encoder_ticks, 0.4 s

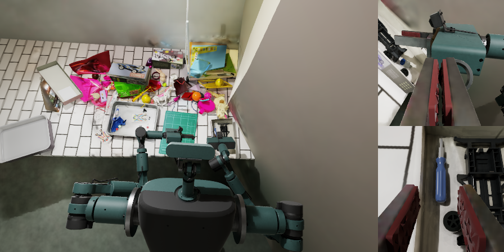R joints 149 -109 51 92 -28 -80 -148, 439 -167 90, 64 6 -77, 10 -100 0, 23. L joints -141 -131 86 -100 -39 96 26, 395 -3 186, 8 -98 -17, -56 -19 81, 1. Camera 46 1 1324, 34 1 -94, 6 -100 1
3743,812,2623,3093,1734,1137,362,23,445,555,3031,914,1604,3143,2348,1

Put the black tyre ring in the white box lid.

3740,815,2625,3093,1736,1142,363,22,450,541,3017,913,1583,3147,2359,0
